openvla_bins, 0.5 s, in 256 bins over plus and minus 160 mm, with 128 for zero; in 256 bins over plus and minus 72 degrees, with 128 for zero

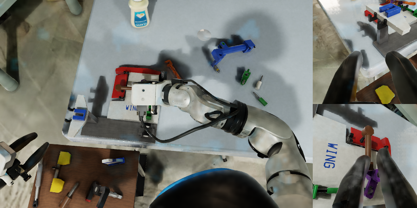R -44 -38 643, -69 -15 70, 5 -99 -16, 17. L -273 87 567, 55 -59 60, 79 59 -15, 26. Camera 661, 0 -35 -94

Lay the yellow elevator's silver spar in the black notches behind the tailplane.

128 128 128 128 128 128 53 114 145 130 127 126 120 87
